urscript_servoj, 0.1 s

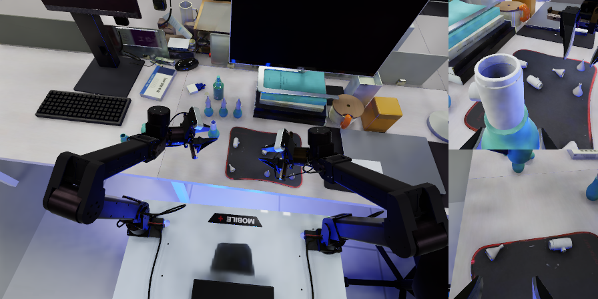R joints 18 71 27 9 -53 -32, 236 -82 115, 20 91 -37, 98 -21 0, 37. L joints -14 72 31 17 54 25, 279 92 149, 30 -92 -26, -95 -31 0, 38. Camera -156 32 819, 49 2 -87, 7 -100 1
servoj([0.3163, 1.2381, 0.4689, 0.1496, -0.9167, -0.5647]) # right
rq_move(148) # right
servoj([-0.2397, 1.2580, 0.5325, 0.2912, 0.9414, 0.4325]) # left
rq_move(145) # left

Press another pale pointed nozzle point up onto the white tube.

servoj([0.2972, 1.1670, 0.4390, -0.0367, -0.8305, -0.6593]) # right
rq_move(146) # right
rq_move(255) # left
